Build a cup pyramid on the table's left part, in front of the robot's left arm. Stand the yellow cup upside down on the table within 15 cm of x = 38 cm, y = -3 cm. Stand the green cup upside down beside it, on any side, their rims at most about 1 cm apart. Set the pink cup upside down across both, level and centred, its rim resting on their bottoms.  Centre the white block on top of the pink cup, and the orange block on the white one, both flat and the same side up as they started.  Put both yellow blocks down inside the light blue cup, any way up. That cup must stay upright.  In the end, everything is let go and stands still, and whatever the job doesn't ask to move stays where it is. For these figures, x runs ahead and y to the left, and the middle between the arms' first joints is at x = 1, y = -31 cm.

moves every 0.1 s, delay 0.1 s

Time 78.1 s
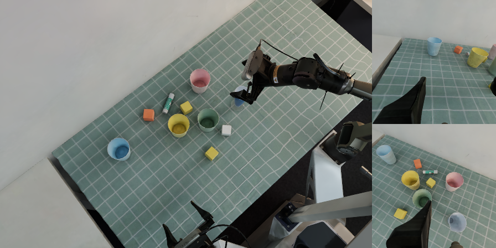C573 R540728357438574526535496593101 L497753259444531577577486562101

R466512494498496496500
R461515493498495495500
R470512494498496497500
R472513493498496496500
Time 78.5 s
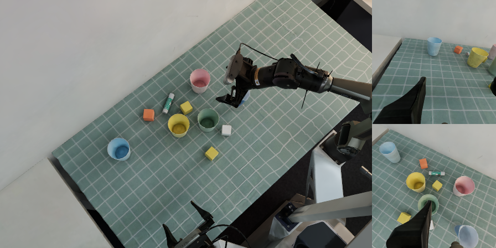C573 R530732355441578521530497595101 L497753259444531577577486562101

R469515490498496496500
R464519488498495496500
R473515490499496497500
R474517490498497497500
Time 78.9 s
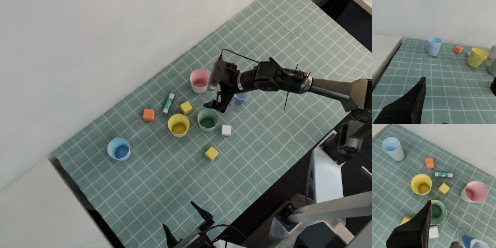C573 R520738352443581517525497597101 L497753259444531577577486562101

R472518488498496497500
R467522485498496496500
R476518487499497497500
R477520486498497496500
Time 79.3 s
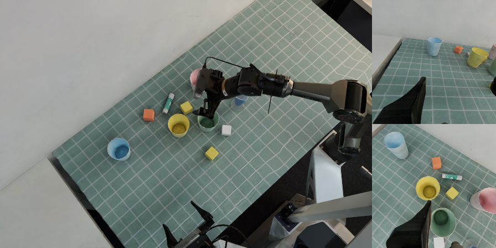C573 R511744348446583513521498598101 L497753259444531577577486562101

R476521485498496496500
R474523484498496496500
R481519488499497497500
R484517487499498498500
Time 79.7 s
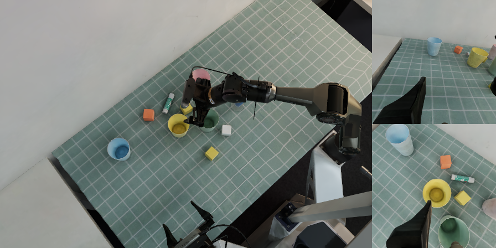C573 R504752343450586510517498599101 L497753259444531577577486562101

R486514489499498498500
R487512490
R489511491499498499500
R492508494
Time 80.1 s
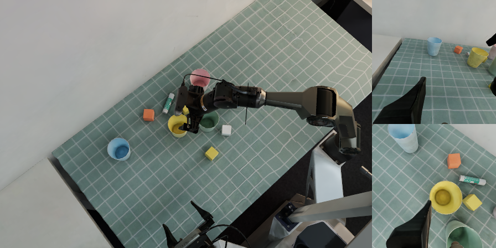C573 R500757340451587508514499599101 L497753259444531577577486562101

R493506495
R493505495500499499500
R492505495
R493506495
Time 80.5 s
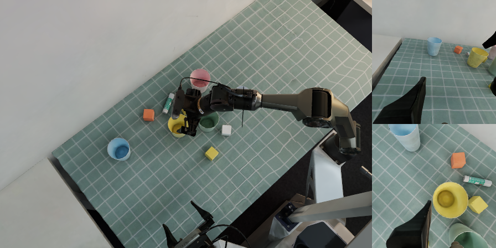C573 R498759338452588507513499599101 L497753259444531577577486562101

R494506495499499499500
R495505496
R496503498
R497501498
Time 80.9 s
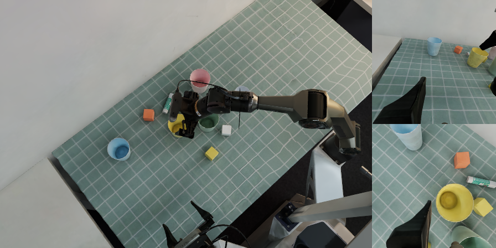C573 R497761337453588506512499599101 L497753259444531577577486562101

R498500499
R498499499
R498499499
R498499499
hold
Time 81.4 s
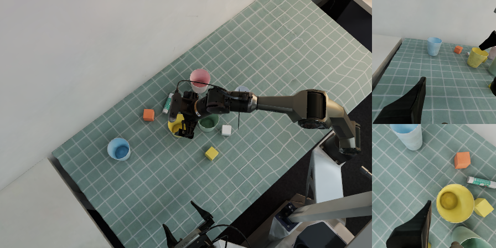C573 R496761337453588506512499599101 L497753259444531577577486562101

hold
hold
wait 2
R497514497
R495529494
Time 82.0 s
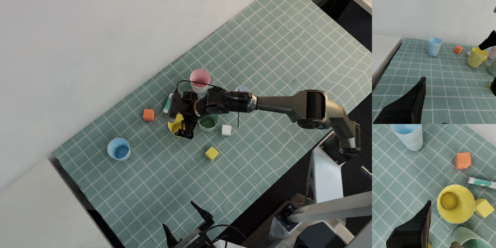C573 R496762336453588506512500599101 L497753259444531577577486562101

R493536495
R493538498
R494529501
R495520503
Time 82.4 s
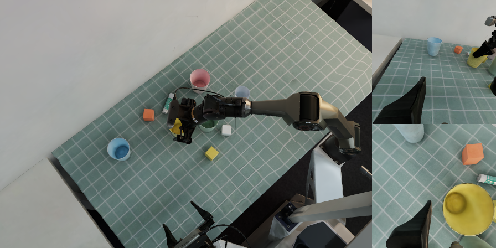C573 R495772334454589505511500599101 L497753259444531577577486562101

R497510502
R498504502
R499502502
R499502502
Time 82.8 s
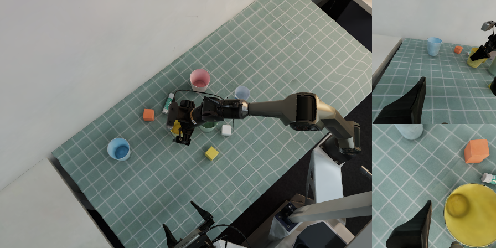C573 R494775334454589505511500599101 L497753259444531577577486562101

R499502502501501501460
R499502502501501501460
R500502502501500501460
R500501501501500500460
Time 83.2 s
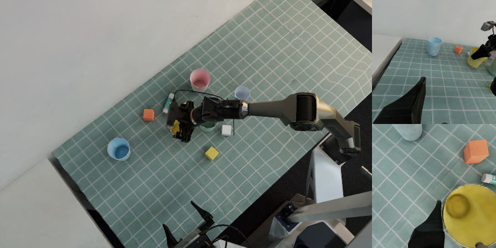C573 R494776334453588505512500599072 L497753259444531577577486562101

R500501501501500500460
R501501501501500500460
hold
hold
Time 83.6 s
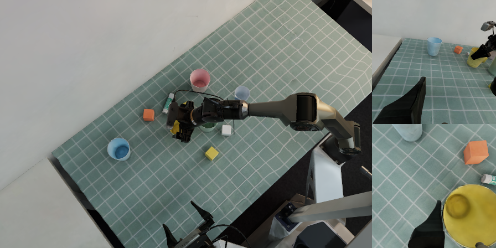C573 R494776334453588506512500599072 L497753259444531577577486562101

R499492501 L503500503500500492490
R498482501 L507499506500500484490
R498468501 L510498509501501478494
R498456500 L511497511501501477500
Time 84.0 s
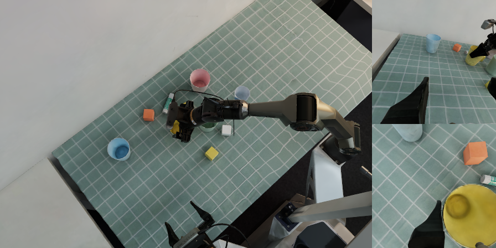C573 R493774334453588506512499599072 L498753260447536577576480561092

R499460500 L508498509501500482500
R505458497494502500490 L509497510501500482500
R511454495489504501490 L510497511501500481500
R512456495489505501490 L509497510500500483500
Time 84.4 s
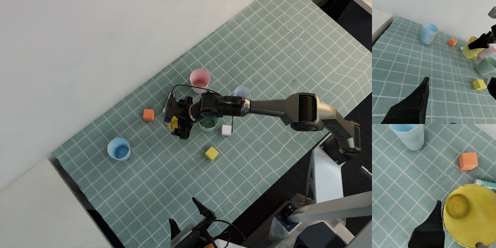C573 R493765334455589505512501599072 L500752262456545578571464561091

R513462494484507503490 L510496512500500481500
R515469493481509503490 L511495514500500478500
R517476491477511503490 L513494517501499475500
R518481491476512502490 L513493519501499473500
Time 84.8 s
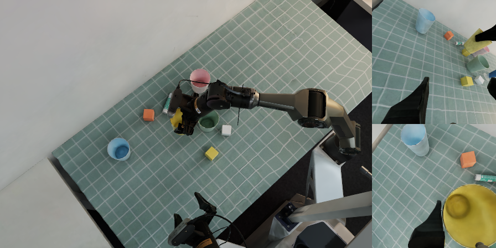C573 R497756333453588495520517597072 L503751266466553578562450561091

R517482491476513503490 L514493520500500473500
R515480492477513504490 L515492522500500473500
R513478493477514505490 L514491523500500474500
R512476494477514505490 L513491523500499474500
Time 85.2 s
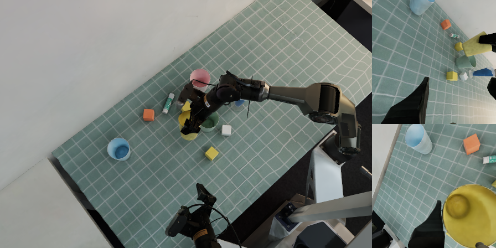C573 R504754330452586480534539586072 L507749272481561577544435562091

R512475496478515505490 L514491525500500474500
R512475496478515505490 L514490526500500474500
R512475498478516505490 L514489527500500473500
R511476498478516505490 L513489527500500473500
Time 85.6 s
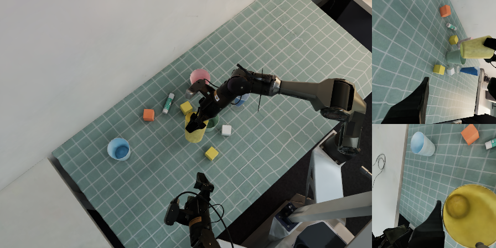C573 R509750329447579470546557568072 L510746280497564577524426562091

R511476500479516504490 L512489528500500473500
R511476501479516504490 L511488529500499474500
R511475502479516505490 L510488530500499474500
R511476503479517505490 L509487531500499473500
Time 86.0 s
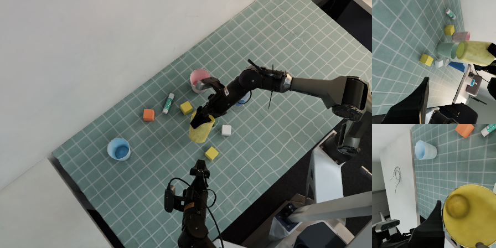C573 R513746329440571463556570544072 L512743289513562577501422563091

R511476504480517505490 L509488532500500473500
R511477505480517505490 L508487533500500473500
R511478506480518505490 L507488533500500473500
R511478508480518505490 L506487534501500473500
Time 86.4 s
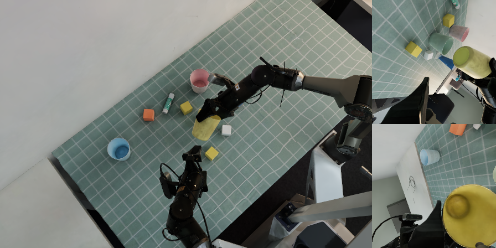C573 R518742330431562462561578517072 L513741299528557577477426563091

R512479509480518504490 L505488534501500473500
R512480510481517504490 L504489534501500474500
R508483507486512504490 L504491524501500481500
R507484506488511504490 L503492521501500483500
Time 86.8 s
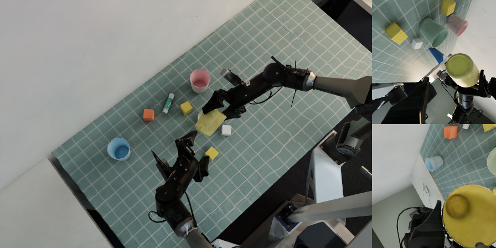C573 R522740333424554465561579490072 L513739310540548578457435562091

R507485506489510504490 L503492519501501484500
R507485506489510504490 L502492520501501484500
R505485505491508504490 L503493516501501487500
R505486505492508504490 L503494513501501489500
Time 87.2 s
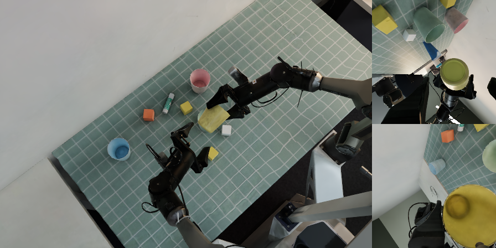C573 R525739335420550468558577475072 L512738316546541579447442561091

R505487504493507504490 L503495511501501490500
R505487504493507504490 L503495511501502490500
R504487505493506504490 L503495511501502491500
R504487505493506504490 L503494510501502491500
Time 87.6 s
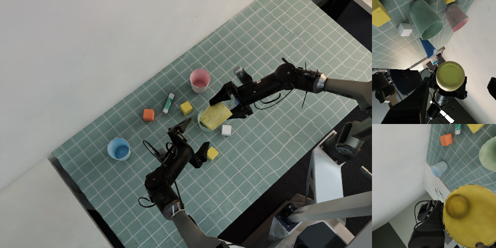C573 R527738337417548472555576465072 L511738320549537579441447561091

R504487504493506504490 L503494510502501491500
R503487503494505504490 L504495507502501493500
R501487502496503504490 L504495505501501495500
R500487501498501503490 L505495503501502496500
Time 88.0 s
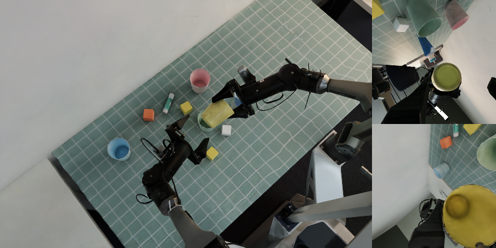C573 R528738338415546474553574459072 L510737322550534580438450560091

R499488500499501503490 L505496502501502497500
R499488500499501503490 L505497501501502497500
R499488500499500503490 L505497501501502497500
R499490499499500503490 L504497501501502498500
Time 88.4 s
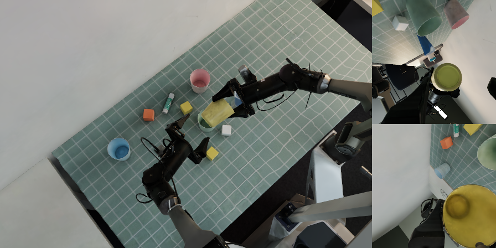C573 R528737338415545475552574458072 L511737322550533580437451560091

R499492499 L503498501
R499493499 L502498501
R499496499
R499498499
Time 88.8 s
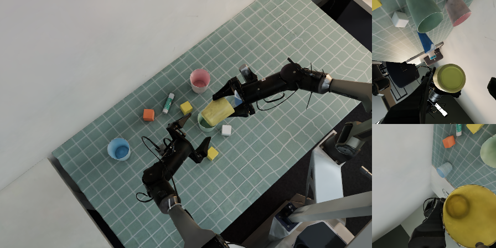C573 R528736338414544475550575456072 L512736322552532579437451561091

R500499498
hold
hold
hold
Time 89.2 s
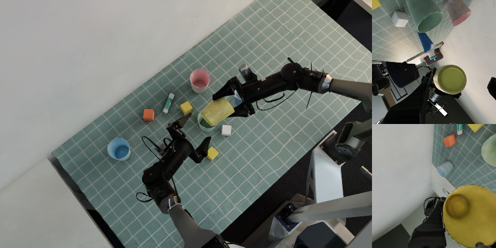C573 R528735338413543475550575456072 L512736322552532579437451561091

L511501509501502498500
L524502517502503497500
L528500521503504496500
L525498522504504497500
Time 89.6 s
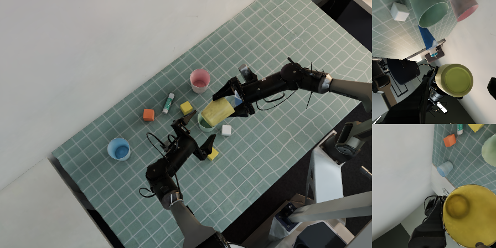C573 R528735338413543474550575457072 L517736325556529578438453563091

L516497518503502499500
L511498514
L504499508
L500501505
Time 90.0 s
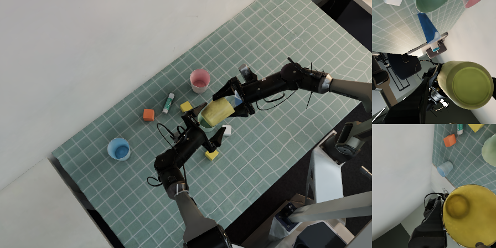C573 R528735338413543474550575457072 L524735331560525576439453564091

L497502503
L496502502
L497502502500498501460
L497501502500498501460
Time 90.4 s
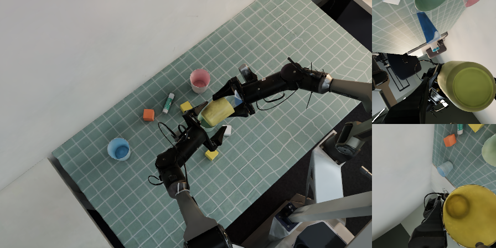C573 R528735338413543474550575457072 L524735331559525576438453563077

L497501501500499501460
L499502500500500501460
L499502500500499501460
L499501500500499501460
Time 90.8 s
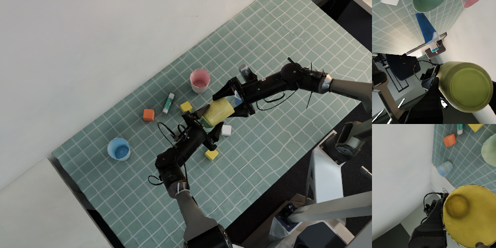C573 R528735338414543474550575457072 L524735332559525577438453563063

R499500501500500500529
R499500501500500500529
R500500500500500500523
R500500500500500500505 L502500498
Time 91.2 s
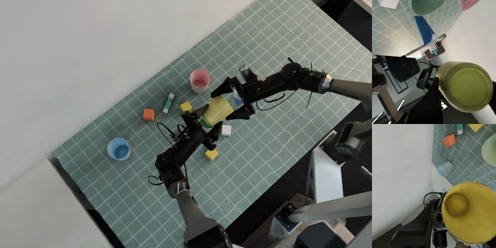C573 R528735338413543474550575457097 L523736332557526578438452562063

L502499498
L502498499
L502497499
R507499507 L494499493500500500490
R513498513 L487500487500500501490
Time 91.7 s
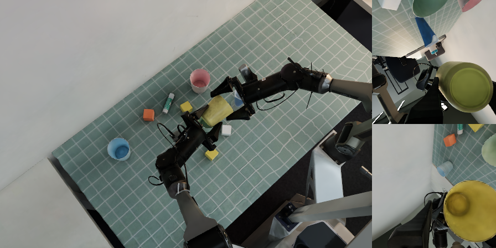C573 R528735338413543474550575457100 L523736332557527578438453562063

R517504512506495498500 L480510481498501508490
R517512507512491495500 L476520477496502516490
R512519499517487492500 L476527477495504522490
R507520495520485492500 L476531478494505524490
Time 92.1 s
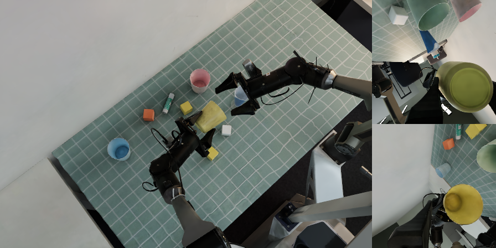C573 R532736341415546473553576464100 L517740326555534576443449564063

R503521494521484492500 L474531480494505525490
R500524493521484492500 L472531481493505526490
R499525493520483492500 L470529481494505527490
R499524494520484492500 L467526481494505527490
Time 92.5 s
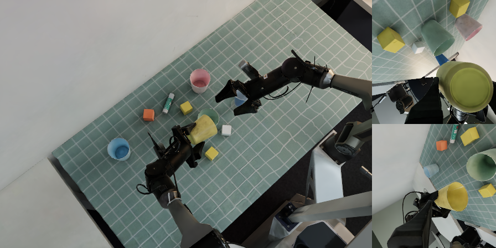C573 R533741339425559471563577494100 L509751319549555568464442573063

R498523497521484493500 L464523481495505527490
R498523498521484494500 L463522481494506527490
R497522500522484494500 L461519481494506527490
R497521501522484494500 L459517481494506527490
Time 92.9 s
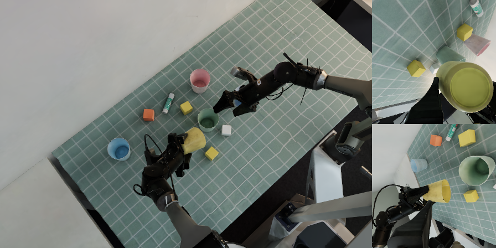C573 R533746337433568471566573518100 L501759313539569561484440579063

R496519504522485495500 L456514481495507527490
R495518506522485496500 L455512481495507528490
R494517507522485496500 L454509480494508528490
R493516507523485496500 L453507480494508527490
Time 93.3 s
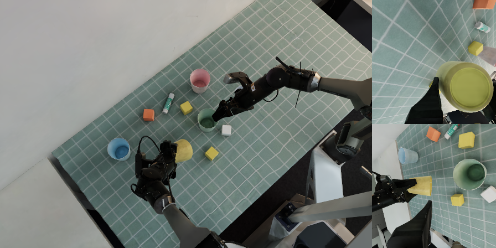C573 R533750336442577475564563545100 L491764306525582552506445583063

R493515508523484497500 L452505480494508527490
R492514509523484498500 L452503480494508527490
R490512509523484498500 L451500480494509527490
R489511509523485498500 L451497480493509527490
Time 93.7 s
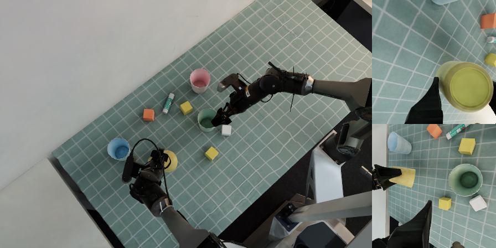C573 R531754337449584483555548568100 L479768298509590543528457586063

R488509509523484498500 L451494480493510526490
R488508510522484499500 L451492480493510526490
R486507509522484499500 L451490481493510526490
R485506509522484500500 L452489482492510526490
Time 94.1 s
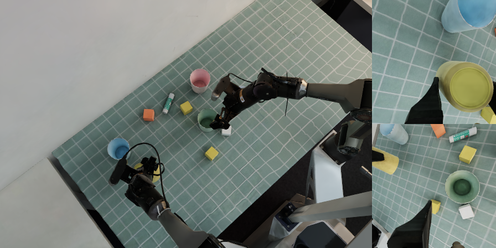C573 R529756338453588493542530585100 L466769291491594534547474584063

R488504507516489500500 L463489489495507520490
R488504507515490501500 L467493491496506517490
R488504506514490501500 L469496492497506516490
R488504507514490501500 L470499492497506516490
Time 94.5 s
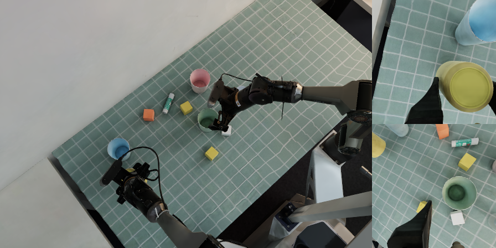C573 R526757339454589501531515594100 L457768286477593528558490581063

R489504505511492501500 L476501493497505512490
R491506505508495501500 L484505496498503508490
R492508504507496501500 L489509498499501505490
R492509504506497501500 L492511499500500503490
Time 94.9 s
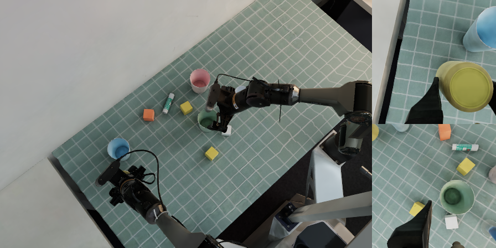C573 R525758340454589506524506597100 L452768285470591527563498578063

R493510503505497501500 L493511500
R494510502504497501500 L493509500
R495511502504497501500 L493509500
R496512502504497500500 L493509500
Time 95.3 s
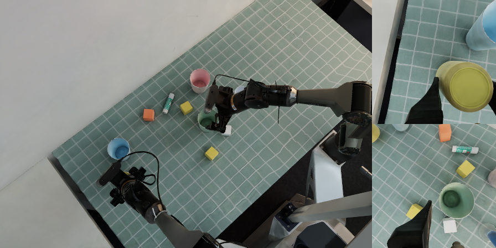C573 R523759341454588507521503598100 L451772284469591527563499577063

R496511502504497500500 L493506501
R497509502503498500500 L493503501
R497507502503498500500 L493501500
R498507501 L494501500
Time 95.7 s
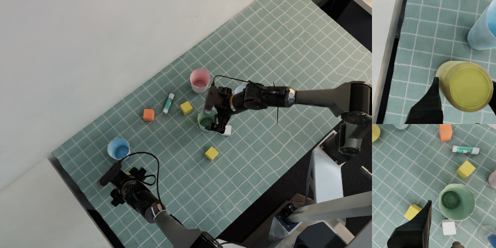C573 R523760341454588508520502598100 L451773284469591527563499577063

R498507501 L494501500
R498507501 L495501500
R498506501 L496500500
R499503501
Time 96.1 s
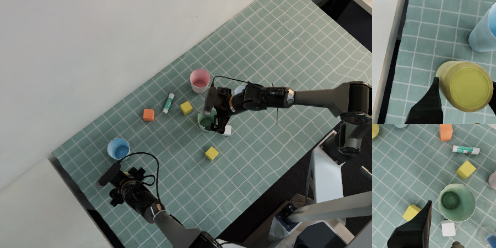C573 R522762341454588509519500598100 L450774284468591527563499577063

hold
hold
hold
R497513498
R495525497
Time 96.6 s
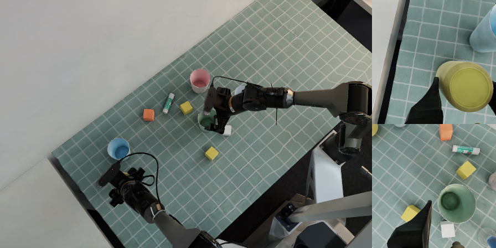C573 R522762341453588510519499598100 L450774284468591527563499578063

R494532498499501500500 L498501498500501501490
R494533500 L497503496
R494525501 L498508497
R495517501 L500513498500501501490
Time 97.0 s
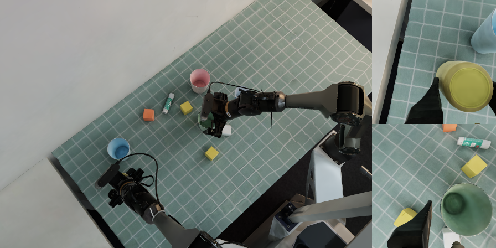C573 R521773340454588509517499598100 L449774284466590527563500578063

R497508501 L501513499
R498503501 L501511499
L501506500
L501503500
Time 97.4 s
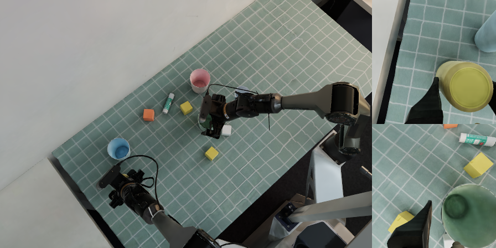C573 R520776341454588509517499598100 L449777283466590528563500577063

R500499500499501501460 L501502499
R500499500499501501460 L502501499
R500499500499501501460 L502501499
R500499499499501500460 L502502499
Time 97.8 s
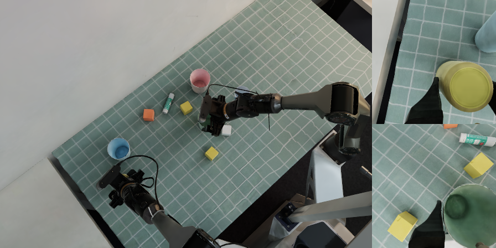C573 R520776341453588509517499598072 L449778283466590528563500577063

R500499499499501500460
R500499499499501500460
L501501499499500500520
L501501499499500500520
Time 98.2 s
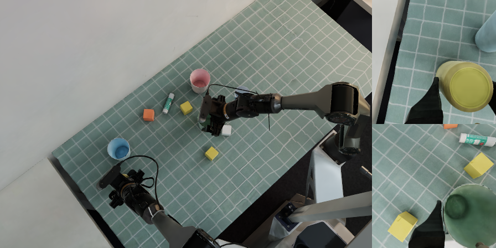C573 R520776341453588509518499598072 L449778283466590528563500577064

L501501499499500500517
hold
hold
hold
